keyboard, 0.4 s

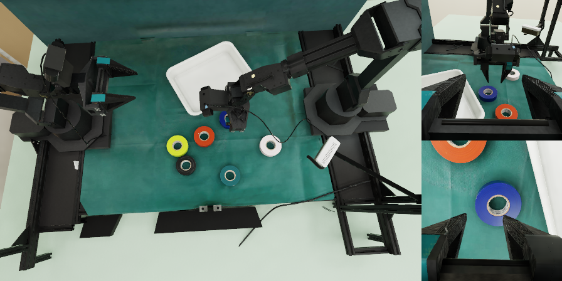R 60 721 291, -15 99 -1, -8 0 100, 43. L -212 521 298, 100 2 4, 4 -6 -100, 67. Camera 807, -1 96 28, 100 1 0

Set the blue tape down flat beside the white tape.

R> d1 f7 s1 l3 x1
